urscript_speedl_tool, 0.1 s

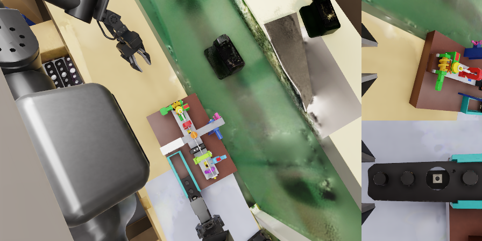R 108 908 -246, 1 100 -2, 89 0 46, 59. L -151 822 375, 43 79 -44, -72 0 -70, 38. Camera 973, 0 98 18, 100 0 0

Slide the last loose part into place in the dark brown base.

speedl(in_tool([-0.032, -0.001, -0.003, 0.00, 0.00, 0.00]), a=5) # right
rq_move(146) # right
speedl(in_tool([0.000, 0.000, 0.000, 0.00, 0.00, 0.00]), a=5) # left
rq_move(164) # left
